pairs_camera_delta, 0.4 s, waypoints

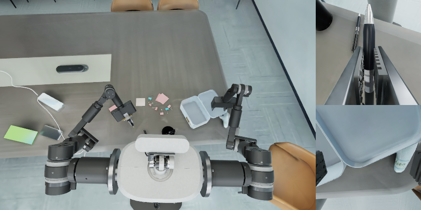R 432 28 1340, -2 44 90, 100 3 1, 80. L -179 120 1277, 40 77 50, -85 51 -10, 9. Camera 1345, 2 -46 -89

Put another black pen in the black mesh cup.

R: position x=+0 y=+0 z=+0 | L: position x=+65 y=-14 z=-65 rotation rx=-12.4 ry=+3.8 rz=-10.3 grip=-9
